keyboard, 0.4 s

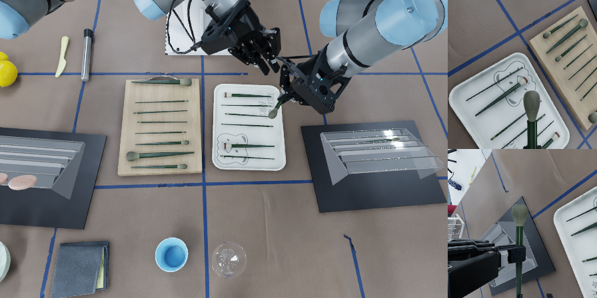R 142 540 455, 63 72 -30, -65 69 31, 27. L 177 567 392, -36 92 14, -78 -38 49, 9. Camera 808, 5 91 41, 100 -6 0

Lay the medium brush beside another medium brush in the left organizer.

L> d91 f64 s6 k12 e15 l7 x9
